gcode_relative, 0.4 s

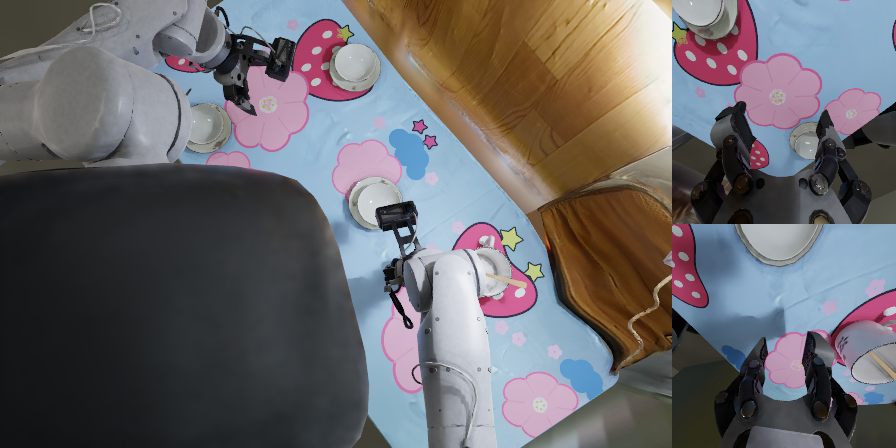R 331 44 91, -6 18 -98, 100 3 -6, 51. L 123 440 124, 35 -11 -93, -39 -92 -4, 86. Camera 187 -7 1034, 3 17 -99, 98 -20 0

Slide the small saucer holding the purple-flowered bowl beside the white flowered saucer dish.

T1 G91 G1 X0.0 Y0.2 Z0.0 A0.0 B0.0 C-0.1 S49.4
T2 G91 G1 X-100.6 Y20.4 Z-13.6 A2.1 B0.8 C-11.5 S80.2
